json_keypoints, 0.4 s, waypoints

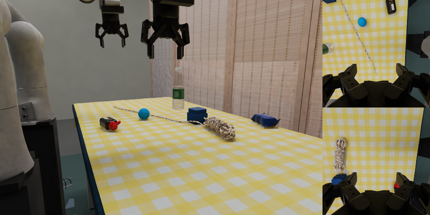R 428 -176 256, -1 -1 -100, -100 -6 1, 85. L 342 257 323, 5 2 -100, -100 -1 -5, 85. Camera 180 -780 227, 35 92 -19, 93 -36 -1
{"right": {"points": [428.7, -174.4, 376.1, 480.3, -173.0, 255.7, 375.6, -178.8, 256.5]}, "left": {"points": [336.8, 255.2, 442.8, 289.9, 256.8, 320.5, 394.7, 257.8, 325.3]}}

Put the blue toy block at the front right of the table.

{"right": {"points": [548.8, -84.4, 312.1, 600.4, -80.4, 191.8, 496.0, -90.5, 192.4]}}
